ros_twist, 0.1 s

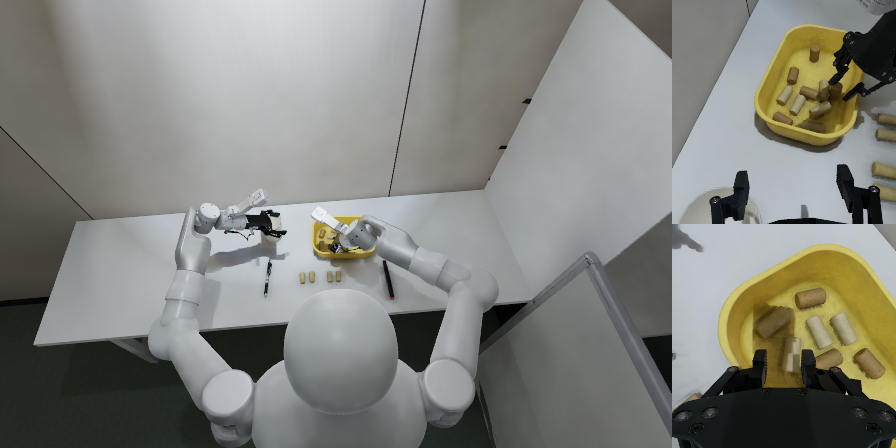R 560 -16 97, 43 32 -85, 78 -61 17, 26. L 593 169 187, 27 -77 -58, -95 -33 0, 71. Camera -112 7 1248, 55 -3 -84, -6 -100 -1

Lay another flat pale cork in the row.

right_twist: {linear: {x: 0.085, y: 0.007, z: -0.050}, angular: {x: -0.01, y: 0.59, z: -0.24}}
right_gripper: {position: 0.025}
left_twist: {linear: {x: 0.000, y: 0.000, z: 0.000}, angular: {x: 0.00, y: 0.00, z: 0.00}}
left_gripper: {position: 0.071}
